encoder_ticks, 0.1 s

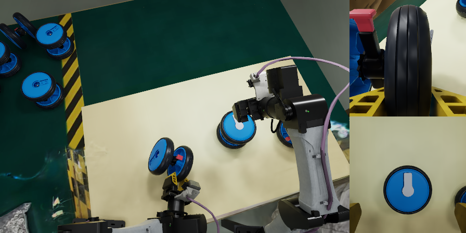R joints 13 110 132 -86 -1 -5, 406 -209 299, 42 12 -90, 31 -95 2, 93. L joints -82 98 47 -11 -69 -29, 197 18 106, 95 -3 -32, -20 -84 -51, 33. Camera 109 26 956, 35 2 -93, 5 -100 0
2199,3299,3553,1065,2036,1994,93,1114,3163,2578,1918,1263,1717,33

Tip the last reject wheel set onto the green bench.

2199,3299,3553,1065,2036,1994,94,1108,3193,2621,1797,1161,1753,0
